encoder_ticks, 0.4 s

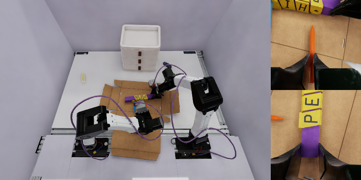R joints 18 112 67 -32 -56 -74, 313 -78 30, -14 82 -56, 99 15 -2, 30. L joints -79 104 55 -16 -56 -85, 186 -38 40, 85 -8 -52, 12 -93 35, 7. Camera -117 27 853, 51 1 -86, 0 -100 -2
2254,3322,2808,1682,1416,1211,30,1144,3235,2675,1866,1415,1084,7

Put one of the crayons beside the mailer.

2254,3322,2808,1683,1416,1211,0,1136,3225,2680,1877,1378,1063,0
